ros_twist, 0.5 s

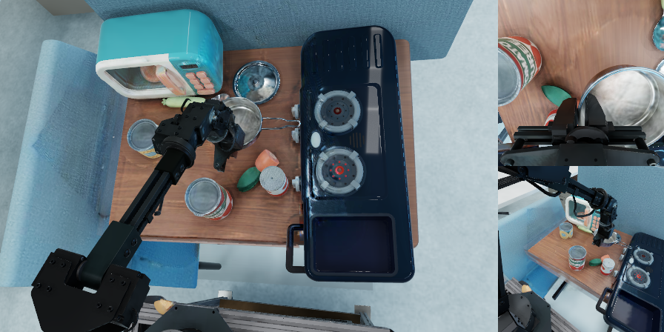R 354 -43 90, 1 0 -100, 100 -8 1, 8. Camera 162 -243 747, 23 23 -94, 11 -97 -21

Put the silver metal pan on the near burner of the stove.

twist: {linear: {x: -0.078, y: -0.233, z: 0.006}, angular: {x: 0.01, y: 0.01, z: -0.32}}
gripper: {position: 0.000}
